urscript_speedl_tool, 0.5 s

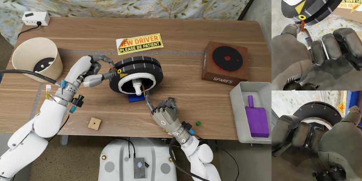R 101 721 295, 4 18 98, 71 68 -16, 90, tips -51 -124 234, -48 -233 233, -9 -152 134, 12 -153 130, 32 -156 123. L -79 536 331, 85 47 25, -24 -8 97, 3, tips -47 161 223, -48 174 224, -23 155 128, -2 156 126, 18 165 120. Camera 823, 0 91 41, 100 0 0

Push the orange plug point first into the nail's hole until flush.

speedl(in_tool([0.000, 0.000, 0.000, 0.00, 0.00, 0.00]), a=5) # right
rq_move(7) # right
set_thumb([0.000, 0.000, 0.000]) # right
set_index([0.000, 0.000, 0.000]) # right
set_middle([0.000, 0.000, 0.000]) # right
set_ring([0.000, 0.000, 0.000]) # right
set_little([0.000, 0.000, 0.000]) # right
speedl(in_tool([-0.004, -0.001, 0.005, 0.04, 0.05, -0.03]), a=5) # left
rq_move(255) # left
set_thumb([0.000, 0.000, 0.000]) # left
set_index([0.000, 0.000, 0.000]) # left
set_middle([0.000, 0.000, 0.000]) # left
set_ring([0.000, 0.000, 0.000]) # left
set_little([0.000, 0.000, 0.000]) # left
